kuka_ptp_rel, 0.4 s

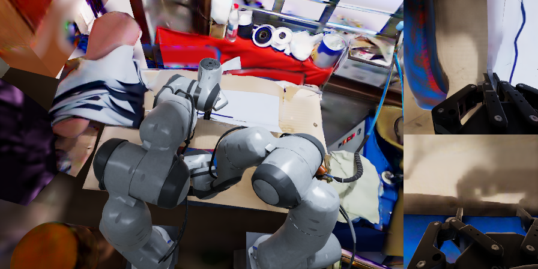R joints 15 26 35 -135 -66 152 107, 325 147 17, 26 -1 -97, 0 100 -1, 88. L joints -32 11 13 -118 -4 128 77, 548 53 190, 0 -1 -100, 100 -5 0, 9. Camera -25 55 1163, 44 2 -90, 7 -100 1

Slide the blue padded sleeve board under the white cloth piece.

R: PTP_REL {A1 0.59, A2 0.59, A3 -0.93, A4 1.43, A5 -0.41, A6 -1.10, A7 1.81}
L: PTP_REL {A1 0.06, A2 -0.25, A3 0.01, A4 0.72, A5 0.11, A6 -0.94, A7 -0.03}
L: GRIP(0.2)
